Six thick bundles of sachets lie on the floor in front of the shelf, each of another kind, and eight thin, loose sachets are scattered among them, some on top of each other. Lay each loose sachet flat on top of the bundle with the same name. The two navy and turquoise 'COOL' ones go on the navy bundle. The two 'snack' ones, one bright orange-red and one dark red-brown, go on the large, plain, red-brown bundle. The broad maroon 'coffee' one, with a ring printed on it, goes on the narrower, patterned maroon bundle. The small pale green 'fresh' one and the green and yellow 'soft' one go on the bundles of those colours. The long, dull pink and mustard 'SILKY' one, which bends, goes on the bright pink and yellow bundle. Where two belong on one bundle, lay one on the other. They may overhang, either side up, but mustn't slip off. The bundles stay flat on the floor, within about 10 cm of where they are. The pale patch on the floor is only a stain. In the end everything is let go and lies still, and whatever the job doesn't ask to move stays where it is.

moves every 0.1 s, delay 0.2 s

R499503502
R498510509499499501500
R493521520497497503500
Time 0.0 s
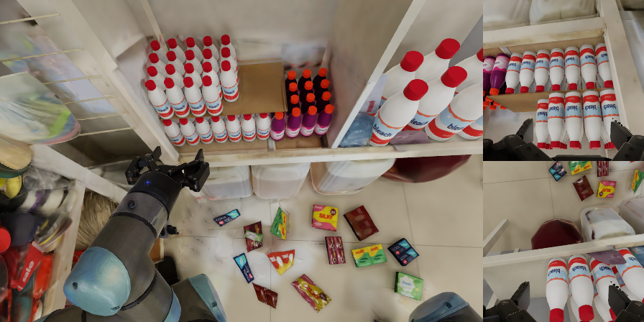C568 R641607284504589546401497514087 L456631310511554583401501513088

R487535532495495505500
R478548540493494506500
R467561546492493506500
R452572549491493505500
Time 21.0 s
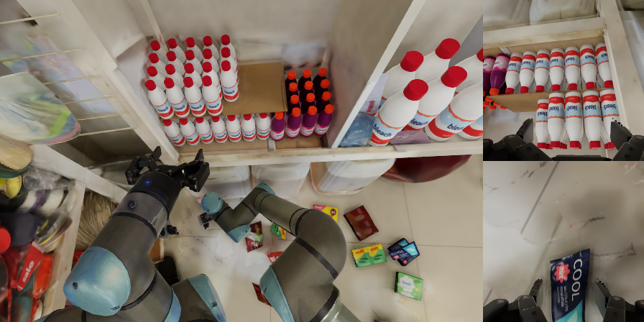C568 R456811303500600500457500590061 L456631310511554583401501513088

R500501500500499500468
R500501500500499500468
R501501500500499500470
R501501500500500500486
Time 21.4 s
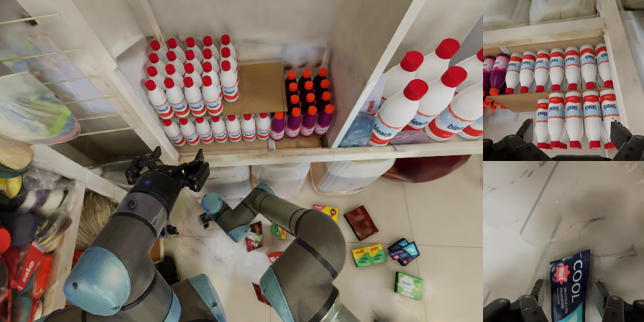C568 R456811303500600500457500590043 L456631310511554583401501513088

R501500500500500500489
R501499500500500500490
R501492500500500500491
R500486500500500500491
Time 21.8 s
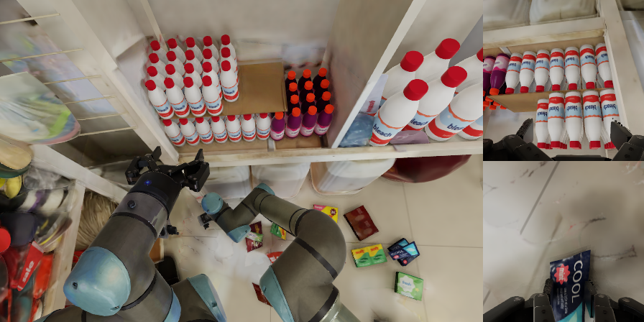C568 R456811302500600500457500590038 L456631310511554583401501513088

R499467501
R498452502
R507441501
R514441499
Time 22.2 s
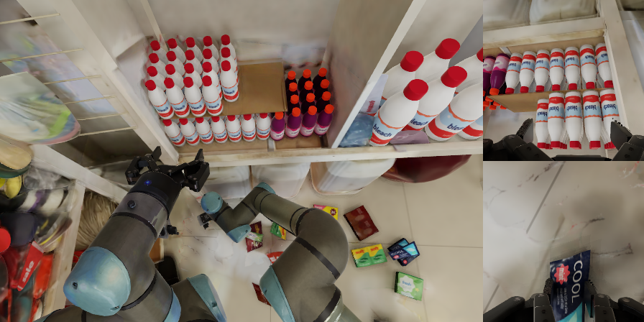C568 R456805302500600500457500590038 L456631310511554583401501513088

R513462500
R507482505
R501498506
R501499505
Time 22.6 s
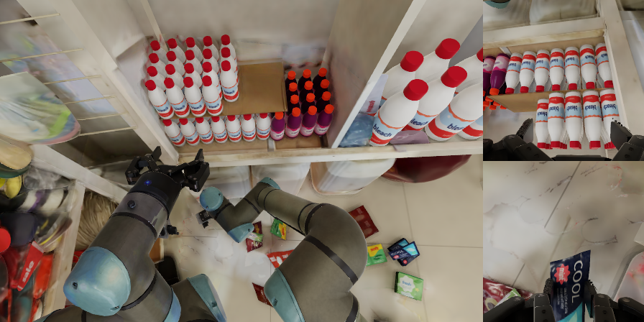C568 R460788301500600500456500590037 L456631310511554583401501513088

R501499504
R501500503
hold
hold
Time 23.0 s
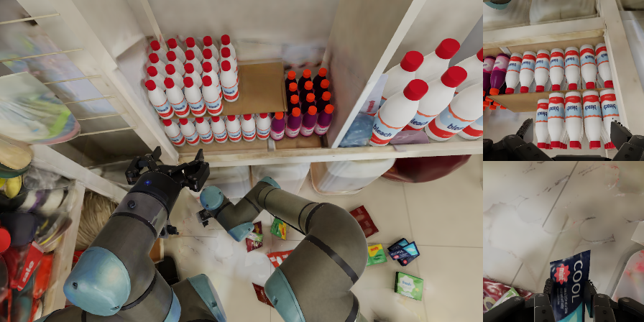C568 R460788302500600500457500590037 L456631310511554583401501513088

hold
hold
R505501501500501500490
R519502502500504500490
R540504503500509500490
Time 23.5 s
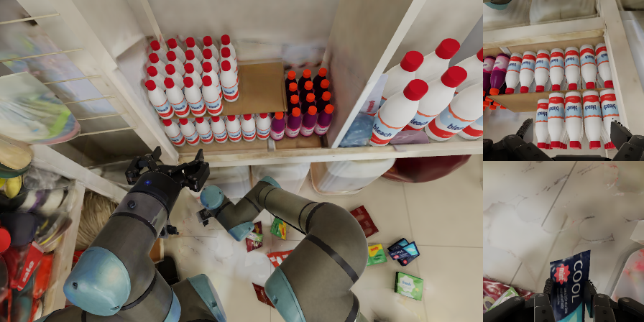C568 R460788302500600500457500590037 L456631310511554583401501513088

R558502503500513500490
R573501501500516500490
R581498495500518500490
R585495488500519500490
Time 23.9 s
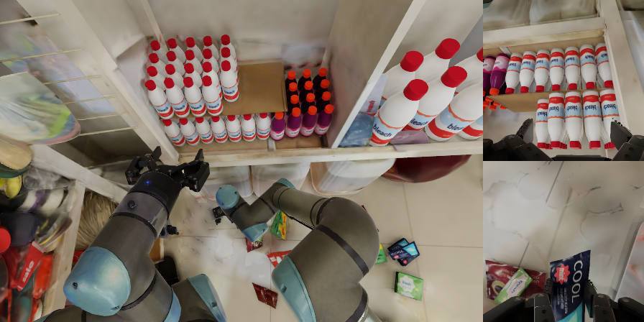C568 R479790302500600500470501595037 L456631310511554583401501513088

R583491482500519500490
R577488478500518500490
R565486477501516500490
R550487479501512500490
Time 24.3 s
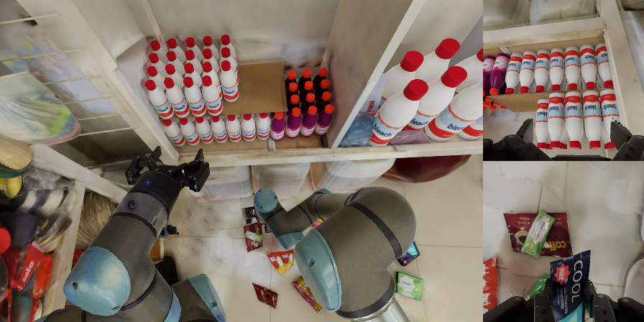C568 R510788296501600499493501600037 L456631310511554583401501513088

R531491487501508500490
R513495495500503501490
R502497500
R499498501
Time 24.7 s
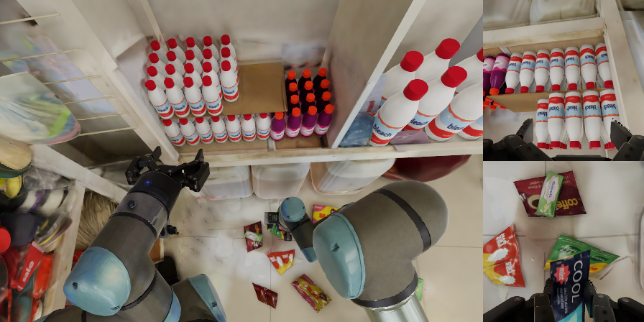C568 R523785290500600500505500600037 L456631310511554583401501513088

R500498501
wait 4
R505500502500501500490
R518501508500504500490
R539503515500507500490
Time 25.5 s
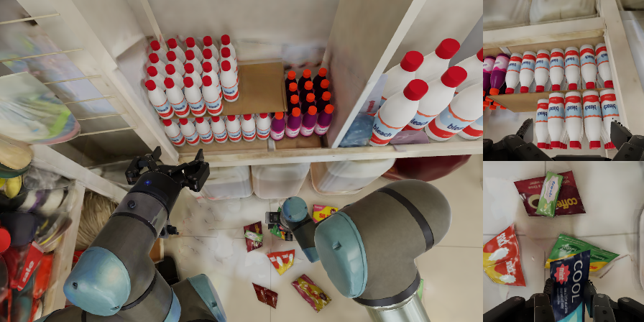C568 R523784290500600500505500600037 L456631310511554583401501513088

R560504520500511500490
R579505520500513499490
R593505517500516499490
R604505511500518500490
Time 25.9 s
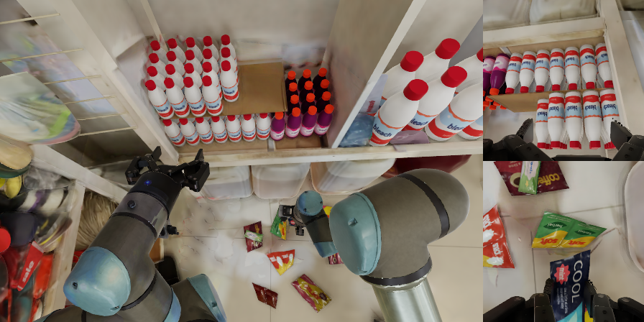C568 R542785297500600500517500599037 L456631310511554583401501513088

R611503502499521500490
R613501491499522500490
R610498481499522500490
R604497472500522500490
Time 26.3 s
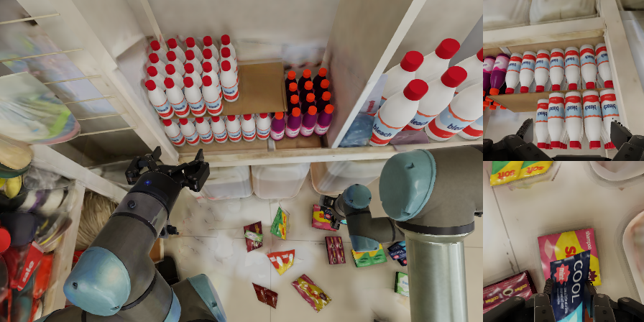C568 R581786299500600500541500591037 L456631310511554583401501513088

R596494464500522500490
R585492458500521500490
R573491455499520500490
R560491456499518500490
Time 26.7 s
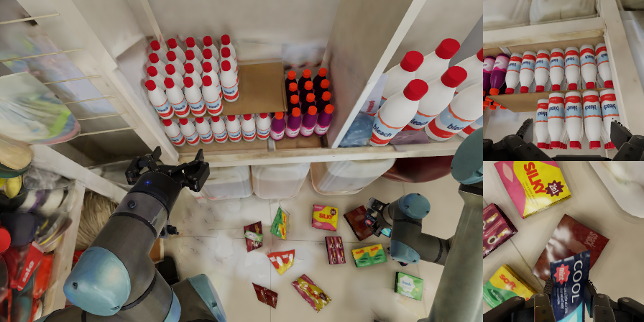C568 R617783287500600500564500577037 L456631310511554583401501513088

R548491460499516500490
R536491465500513500490
R525493473500510500490
R514496483500506501490
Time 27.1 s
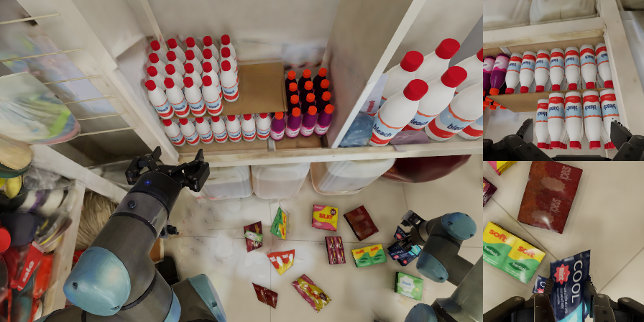C568 R635780274500600500577500563037 L456631310511554583401501513088

R505499492
R500500498
hold
hold
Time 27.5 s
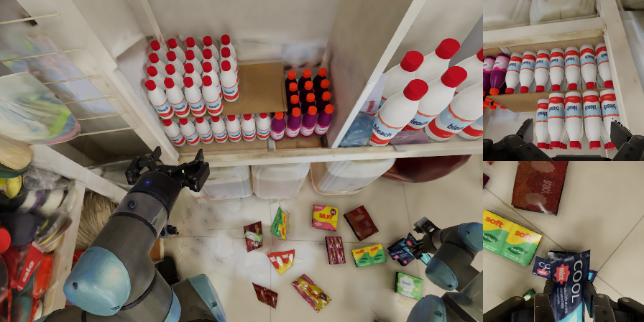C568 R640778269500600500582500558037 L456631310511554583401501513088

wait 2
R500506500
R500511500
R500516500
R499516499
R500516499
R500516499
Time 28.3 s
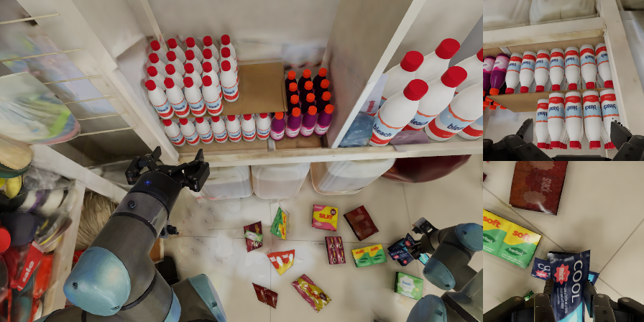C568 R640783269500600500582500557037 L456631310511554583401501513088

R500516500
R500516500
R500516500
R499516499
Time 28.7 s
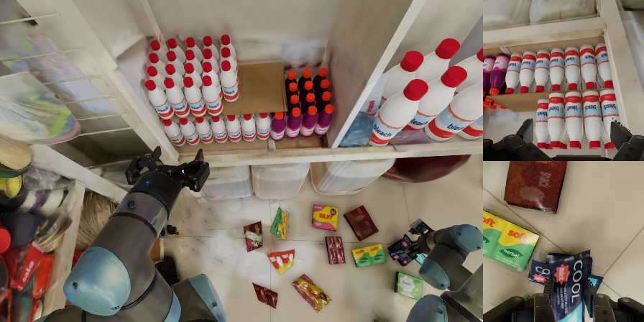C568 R640788269500600500582500558037 L456631310511554583401501513088

R499516499
R499516499
R500511500
R500510500
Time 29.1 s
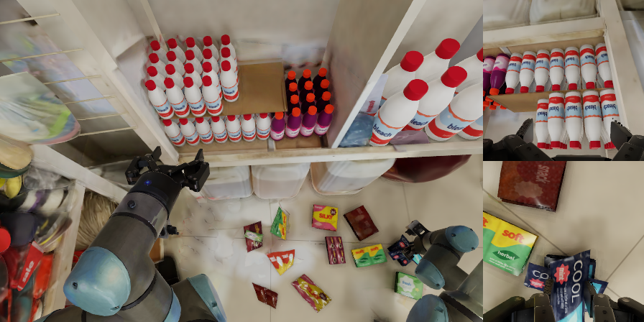C568 R640793269500600500582500558037 L456631310511554583401501513088

R500510500
R499510499
R499508499
R500507499
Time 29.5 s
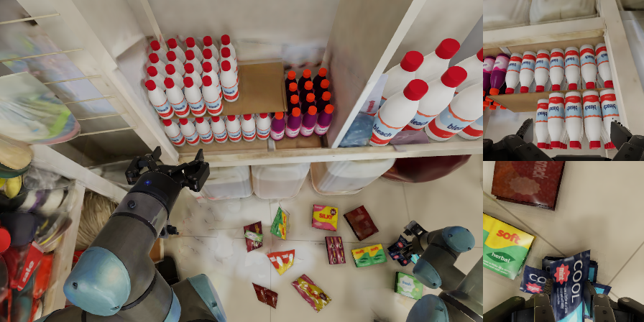C568 R640797269500600500582500558037 L456631310511554583401501513088

R500506500500500500518
R500504500500500500518
R500501500500500500518
R499500499500500500507
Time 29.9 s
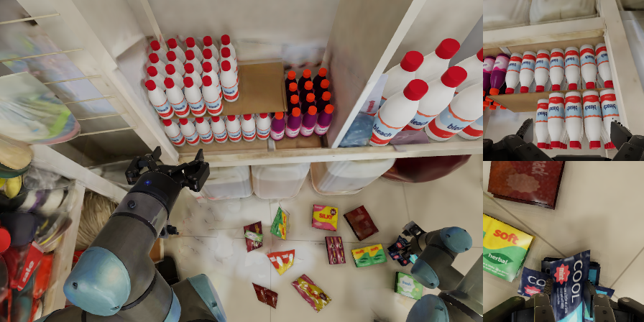C568 R640799269500600500582500558048 L456631310511554583401501513088

R494485499500500500532
R488471498500500500532
R489475499500500500532
R494490500500499500521
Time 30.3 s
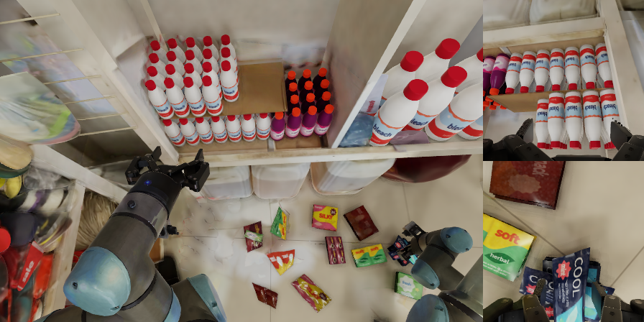C568 R639794268500600500582500557066 L456631310511554583401501513088

R499500501500499500508
hold
hold
hold
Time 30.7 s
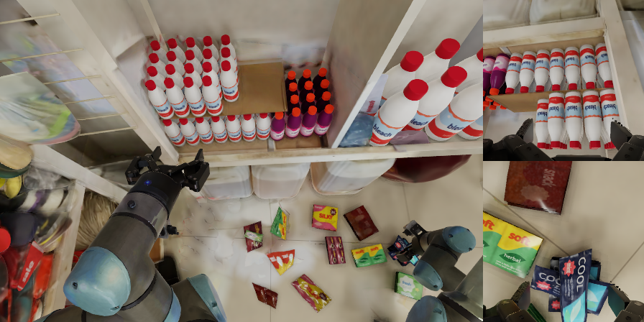C568 R638792268500600500582500557087 L456631310511554583401501513088

R497501502
R491502506500496500500
R481504512500492500500
R469505517500486500500
R459506521500483500500
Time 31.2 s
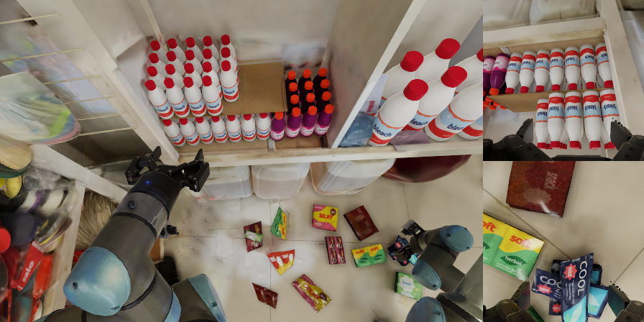C568 R635792270500600500579500561087 L456631310511554583401501513088

R449507523500480500500
R439508524500477500500
R429508522500474500500
R420508517500472500500
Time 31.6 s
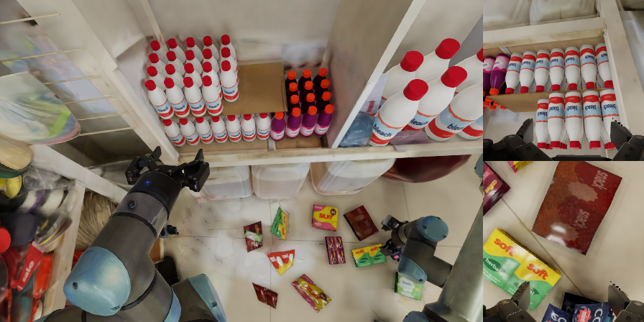C568 R617795278500600500562500578087 L456631310511554583401501513088

R413508511500471500500
R408508504500471500500
R405507496500471500500
R404506487500471500500
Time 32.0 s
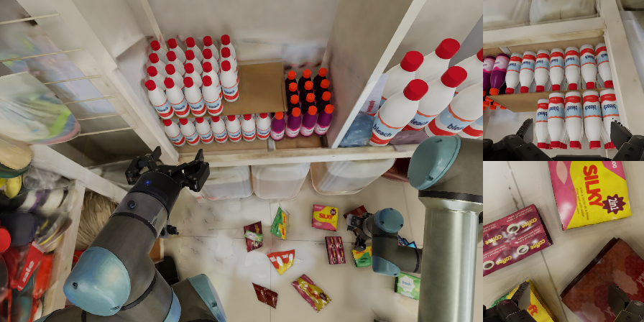C568 R587798283500600499531501595087 L456631310511554583401501513088

R406505478500471500500
R410504471501473500500
R417503466501475500500
R427502464500478500500
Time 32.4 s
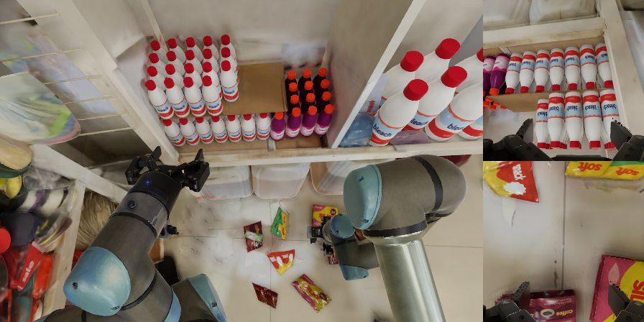C568 R557800278500600499499501600087 L456631310511554583401501513088

R438501464500480500500
R450500468500484500500
R463500474500488500500
R478500484500493500500
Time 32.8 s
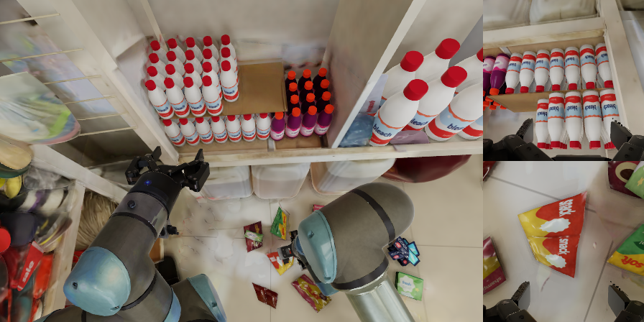C568 R529801263500600500469500595087 L456631310511554583401501513088

R490500492500497500500
R498500498
hold
hold
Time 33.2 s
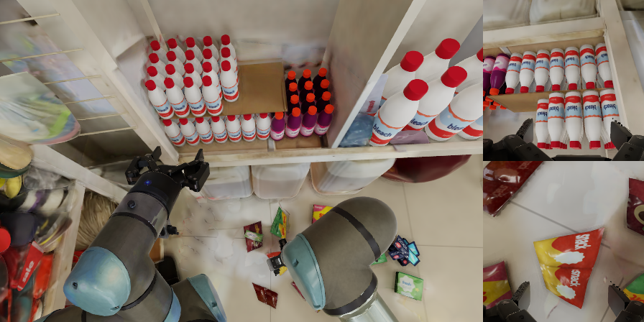C568 R523801259500600500463500593087 L456631310511554583401501513088

hold
R500504500
R500509500
R501513499
R501514499
R501514499
R501514499
